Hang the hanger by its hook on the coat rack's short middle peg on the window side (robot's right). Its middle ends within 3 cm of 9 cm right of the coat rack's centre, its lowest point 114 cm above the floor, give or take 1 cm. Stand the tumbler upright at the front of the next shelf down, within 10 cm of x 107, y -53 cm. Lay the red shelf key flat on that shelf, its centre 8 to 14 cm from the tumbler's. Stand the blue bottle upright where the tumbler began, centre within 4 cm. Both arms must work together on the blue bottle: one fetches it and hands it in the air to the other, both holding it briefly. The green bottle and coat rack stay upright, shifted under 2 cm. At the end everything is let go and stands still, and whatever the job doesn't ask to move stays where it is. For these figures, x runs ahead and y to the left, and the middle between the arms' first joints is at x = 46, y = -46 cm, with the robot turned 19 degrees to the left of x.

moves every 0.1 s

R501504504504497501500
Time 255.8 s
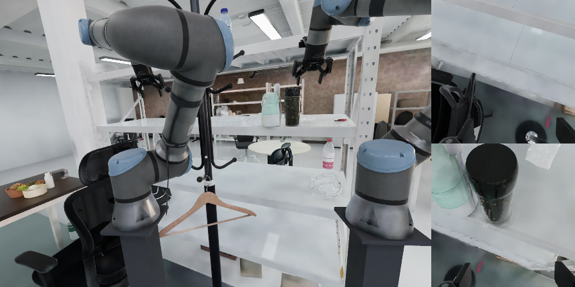C512 R602493474505587548600500490087 L425494496506588547599499489087

R501508509509495501500
R502512513513492502500
R502511512512493501500
R502512513513492502500
R503513514514492502500
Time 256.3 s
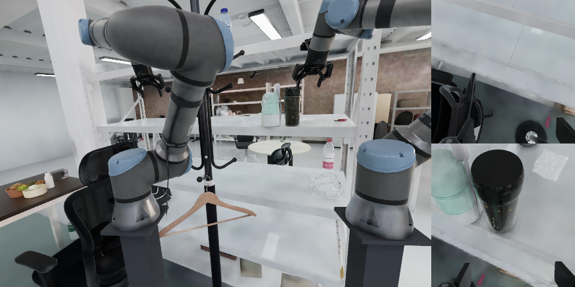C512 R602496477500582558600502497087 L425494496506588547599499489087

R503514515516491502500
R503512513513492502500
R503513513514492502500
R503513514515492502500
R503514515516491502500
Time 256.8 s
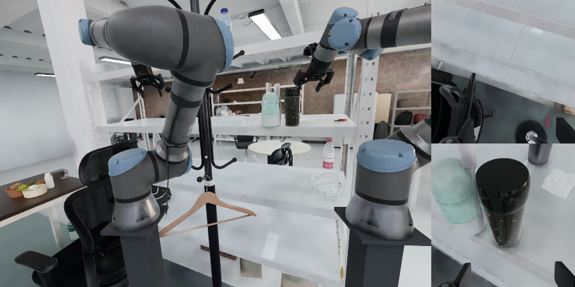C512 R603500481493573568600504506087 L425494496506588547599499489087

R502512512513492501500
R503512512514492501500
R503512512514492501500
R503512513514492502500
R502512513513492502500
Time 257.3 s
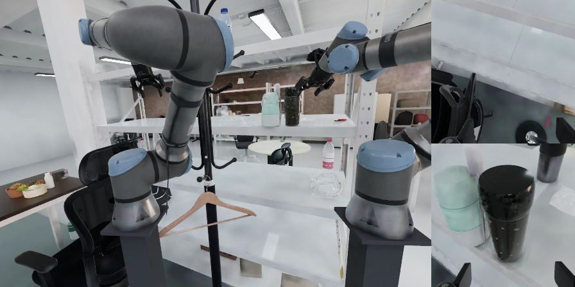C512 R604504485485561578599504516087 L425494496506588547599499489087

R502512512513492502500
R502511511512493501500
R502511510511493501500
R502510509510494501500
R502509508509495501500
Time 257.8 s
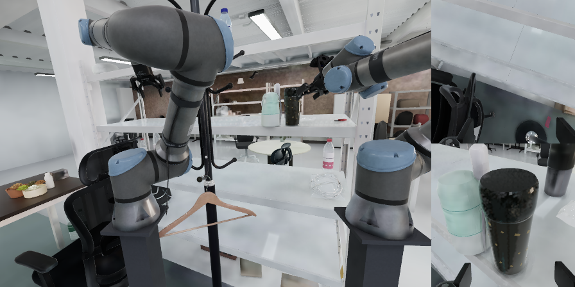C512 R604507488479552583597503523087 L425494496506588547599499489087

R501508508508495501500
R501506506507496501500
R501506506506496501500
R501505505506497501500
R501505505505497501500
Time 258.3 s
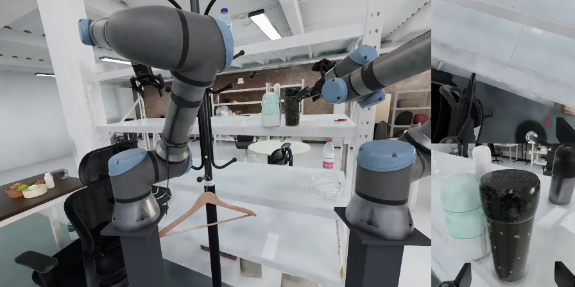C512 R604509490474545586596502528087 L425494496506588547599499489087

R501505505505497500500
R501505504505497500500
R501504504504497500500
R501504504504498500500
R501503503503498501500
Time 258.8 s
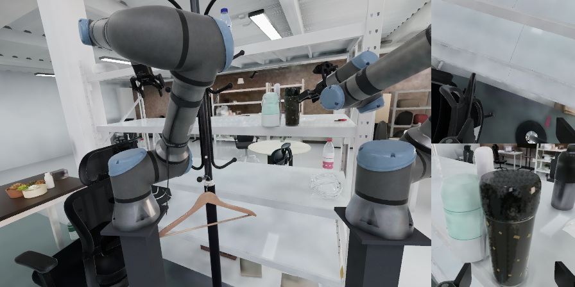C512 R605511492471541587595501531087 L425494496506588547599499489087

R500503503503498501500
R500503503503498501500
R500503503503498500500
R501503503503498500500
R501503503503498500500
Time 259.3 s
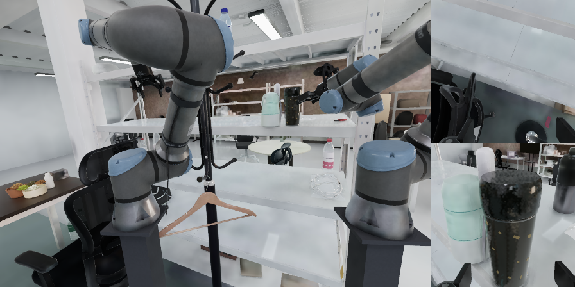C512 R605511492469538587594501533087 L425494496506588547599499489087

R501503503503498500500
R501503503503498500500
R500503503503499501500
R500503502
R500502502
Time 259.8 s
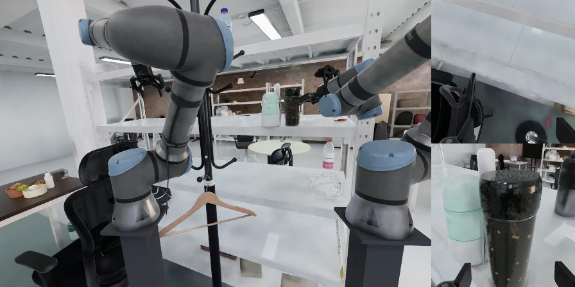C512 R605512493468535588594500534087 L425494496506588547599499489087

hold
hold
hold
hold
hold
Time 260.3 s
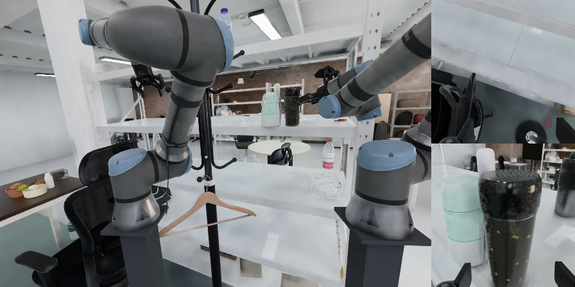C512 R605513494468534588594500534087 L425494496506588547599499489087

hold
R498502505
R496504510
R494506515501499500500
R493506519
R492507520
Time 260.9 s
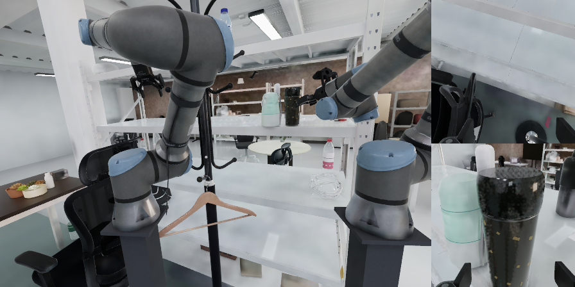C512 R604514496467534588594500535087 L425494496506588547599499489087

R494505516
R493505517
R493505517501500500500
R493505518
R493506518
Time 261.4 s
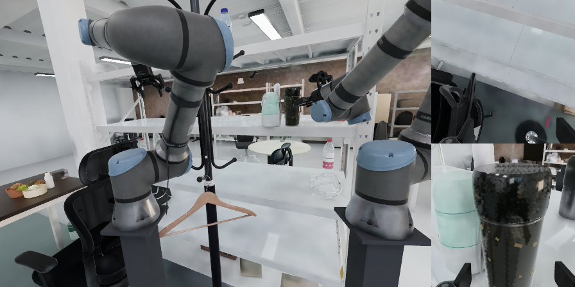C512 R602516501467534588594500535087 L425494496506588547599499489087

R493506517
R494505516501500500500
R494504513
R495503512
R495503511
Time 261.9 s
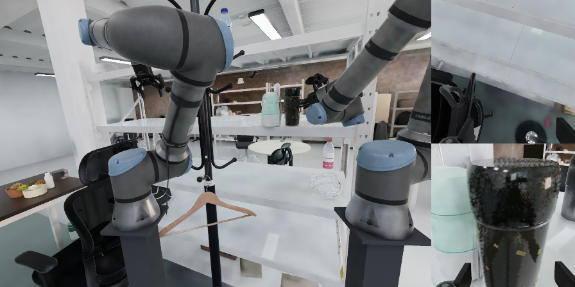C512 R600518506467533589594500535087 L425494496506588547599499489087

R495503510
R496503510501500500500
R496502509
R496502508
R496502508
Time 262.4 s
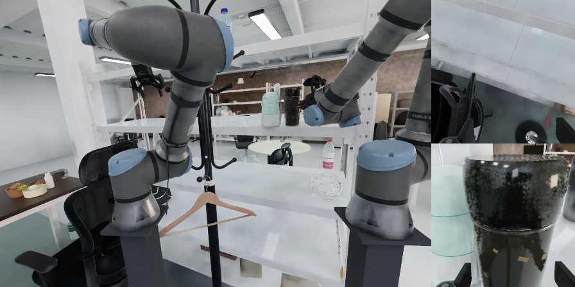C512 R599519509467532589594500535087 L425494496506588547599499489087

R497501507
R497501506
R497501506
R498501505
R498501505
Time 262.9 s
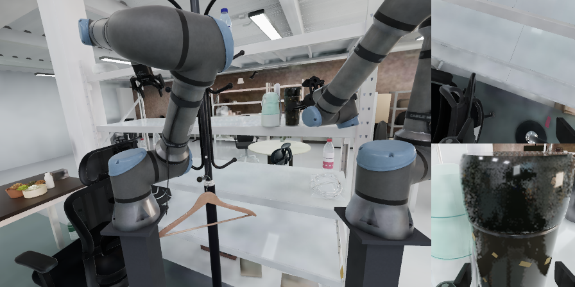C512 R599520511467532589594500535087 L425494496506588547599499489087

R498500504
R498500504
R498500504501500500500
R498500504
R498500504
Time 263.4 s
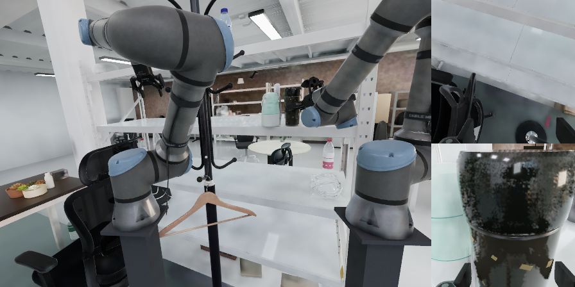C512 R598520512467532589594500535087 L425494496506588547599499489087

R498500504
R498500504
R497501504
R498500504
R498500503
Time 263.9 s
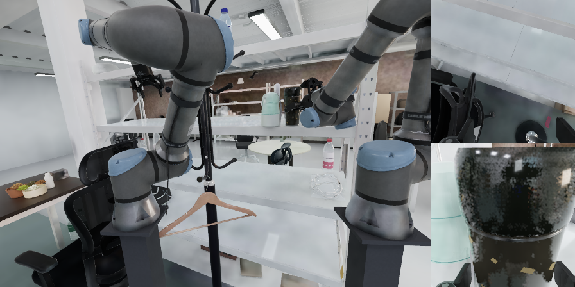C512 R598521513467532589594500535087 L425494496506588547599499489087

R498500502
hold
hold
hold
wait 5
R501500500500500501460
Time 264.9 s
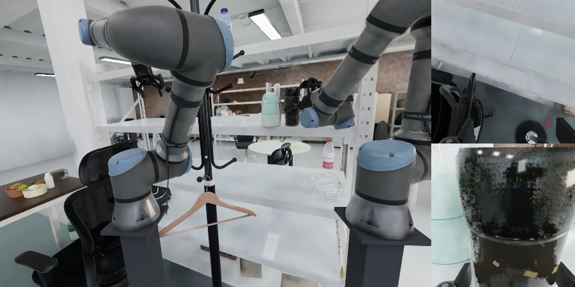C512 R597520513467531589594499535087 L425494496506588547599499489087

R501500500500500501460
R501500500500500501460
hold
R500500500500500500460
R500500500500500500460
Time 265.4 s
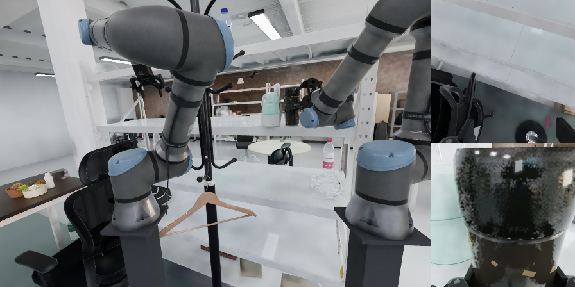C512 R597520513467531589594500535074 L425494496506588547599499489087

R500500500500500500460
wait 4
R502483495
R504465489
R504466489
R503471491
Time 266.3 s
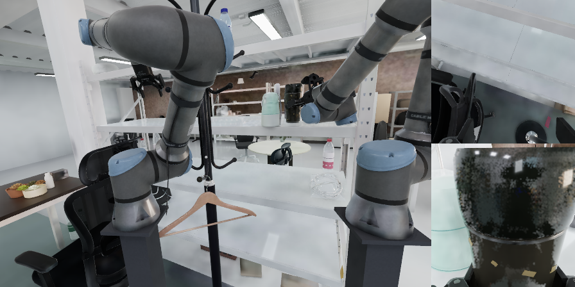C512 R598515512467531589594500535074 L425494496506588547599499489087

R502482494
R501490497
R500494498
R500496499
R500498500
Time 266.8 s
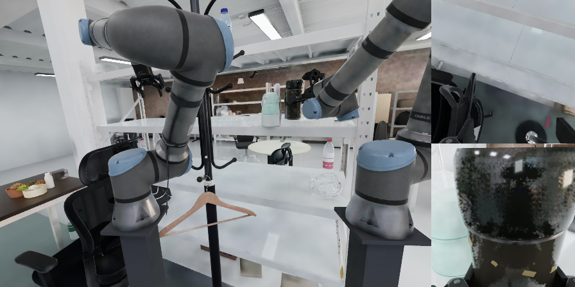C512 R598512511467531589594500535074 L425494496506588547599499489087

hold
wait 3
R499501494500498500490
R498501488500496500490
R497501482500494500490
R497500478500493500490
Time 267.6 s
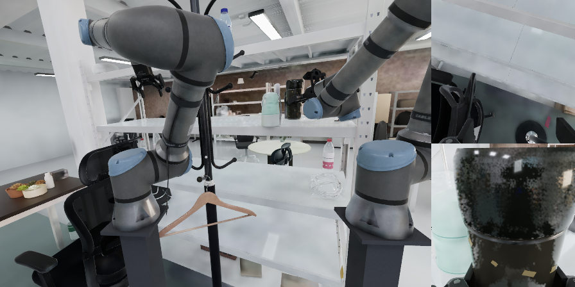C512 R598512509464531588593500538074 L425494496506588547599499489087

R497500476500492500490
R497500475500491499490
R497500474500491499490
R497500480500493500490
R494501481500493500490
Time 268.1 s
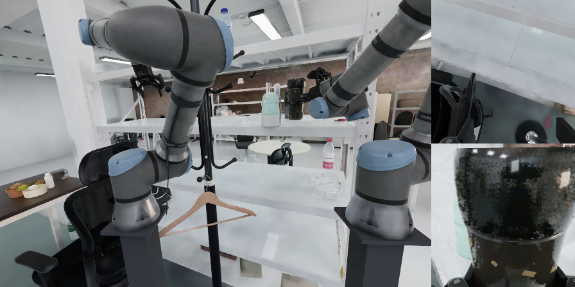C512 R597511502457531585589500545074 L425494496506588547599499489087

R491502482500492500490
R489503481500491500490
R487504480500490500490
R486504479500490500490
R488504482499491500490
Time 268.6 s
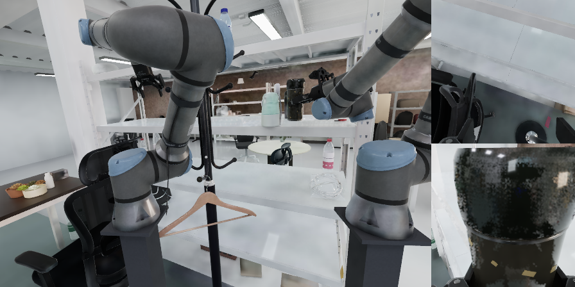C512 R593512496449530581585500553074 L425494496506588547599499489087

R486505484499492500490
R485508487499492500490
R483509488500491500490
R481511489500491500490
R479512489500490500490
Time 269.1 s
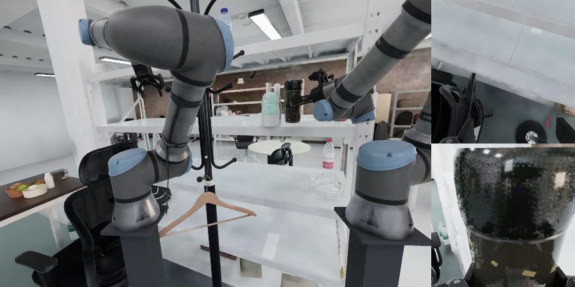C512 R589513493443531576580500560074 L425494496506588547599499489087

R482510491500492500490
R483512493500492500490
R483513495500493500490
R482515496500493500490
R482517497500493500490
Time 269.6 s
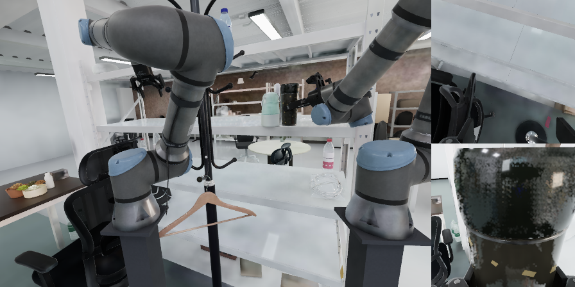C512 R584517490436530571574500567074 L425494496506588547599499489087

R481518497499493500490
R481518497499493500490
R484515498499494500490
R484516498500495500490
R485516499500495500490
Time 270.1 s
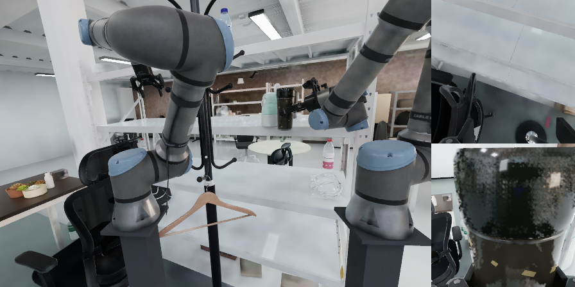C512 R578522490432530566570500572074 L425494496506588547599499489087

R484518500500495499490
R484519500500495499490
R483520500500495499490
R483520500500495500490
R483520500499495500490
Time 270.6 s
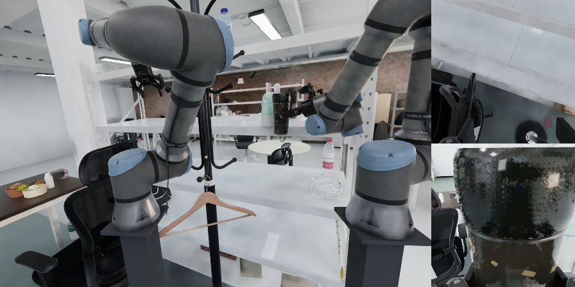C512 R574527490429531563566499575074 L425494496506588547599499489087

R486517500499496500490
R486517500499497500490
R487517500
R486519501500497500490
R486520501
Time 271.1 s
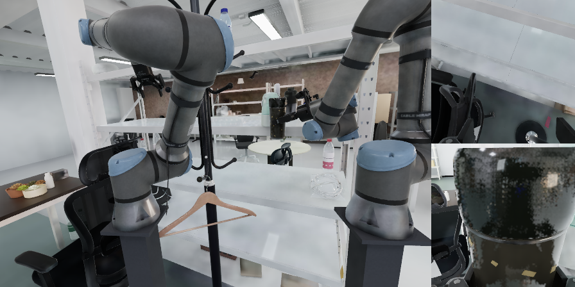C512 R570532490427531561564500577074 L425494496506588547599499489087

R486521501
R486522500500497500490
R486522500
R487520500
R488520501
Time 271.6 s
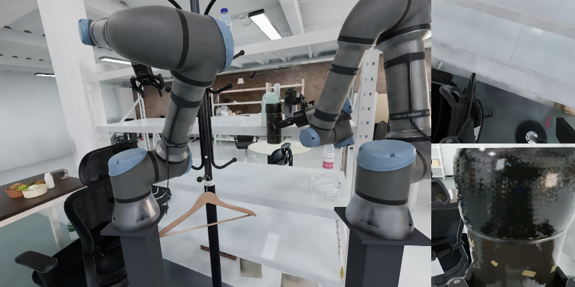C512 R566538491425531559562499579074 L425494496506588547599499489087

R490521501
R490522502
R491523502
R491524502
R491524502
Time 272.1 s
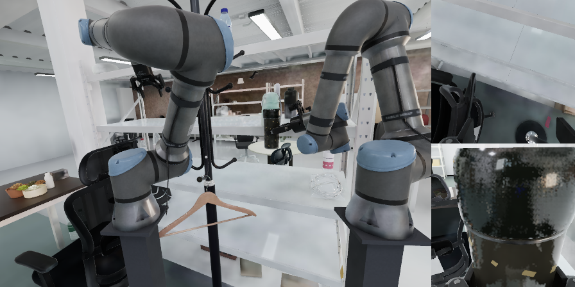C512 R562544492425531558561499579074 L425494496506588547599499489087

R491524502
R492519501
R494520502
R495520503
R496522503499502500490
